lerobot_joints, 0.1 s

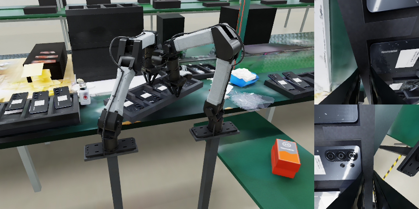R joints 38 83 62 -72 9 100, 195 -110 117, 6 -15 -99, -88 -48 2, 20. L joints -35 138 135 -90 -2 33, 372 -22 112, -3 5 -100, -92 -38 0, 22. Camera -754 239 646, 83 -22 -50, -26 -97 0
{"right_j1.pos": 38.3, "right_j2.pos": 83.4, "right_j3.pos": 62.2, "right_j4.pos": -71.6, "right_j5.pos": 9.0, "right_j6.pos": 99.8, "right_grip.pos": 20, "left_j1.pos": -34.8, "left_j2.pos": 137.7, "left_j3.pos": 135.2, "left_j4.pos": -90.5, "left_j5.pos": -1.6, "left_j6.pos": 32.8, "left_grip.pos": 22}

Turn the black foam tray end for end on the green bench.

{"right_j1.pos": 38.3, "right_j2.pos": 83.7, "right_j3.pos": 62.0, "right_j4.pos": -71.0, "right_j5.pos": 9.1, "right_j6.pos": 99.5, "right_grip.pos": 0, "left_j1.pos": -35.0, "left_j2.pos": 138.0, "left_j3.pos": 136.0, "left_j4.pos": -90.7, "left_j5.pos": -1.7, "left_j6.pos": 35.0, "left_grip.pos": 0}
